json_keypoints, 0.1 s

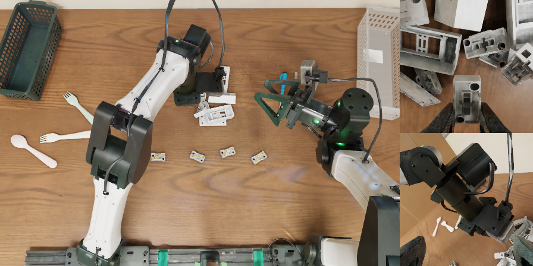R 357 -117 233, 49 87 -5, 70 -43 -57, 72. L 425 57 58, 8 -4 -100, -99 -12 -7, 20. Camera 26 34 899, 33 -1 -94, -1 -100 1
{"right": {"points": [298.6, -221.8, 238.9, 324.8, -97.7, 259.1, 389.4, -136.7, 207.0]}, "left": {"points": [415.7, 62.6, 177.6, 404.9, 55.0, 56.6, 444.8, 59.8, 59.5]}}

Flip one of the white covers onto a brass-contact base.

{"right": {"points": [303.2, -216.0, 246.3, 325.0, -91.4, 269.1, 388.0, -126.0, 211.4]}, "left": {"points": [391.6, 76.6, 201.7, 387.6, 58.0, 82.0, 420.8, 63.9, 84.8]}}
